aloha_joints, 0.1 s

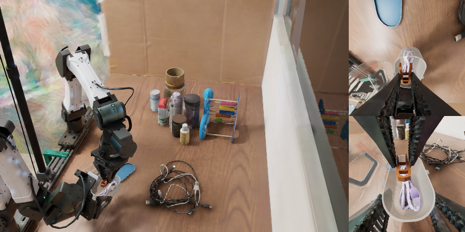R joints 13 87 7 42 -45 -29, 226 -81 60, 39 80 -45, 90 -44 -1, 56. L joints -43 113 88 -63 14 -113, 240 -42 107, -14 -19 -97, 92 -39 -6, 17. Camera 579 -765 914, -13 80 -59, 99 17 0
[-0.759, 1.965, 1.537, -1.103, 0.240, -1.971, 0.19, 0.222, 1.524, 0.120, 0.729, -0.789, -0.498, 0.61]

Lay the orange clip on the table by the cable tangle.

[-0.734, 1.902, 1.561, -1.130, 0.240, -1.937, 0.12, 0.222, 1.524, 0.120, 0.729, -0.789, -0.498, 0.49]
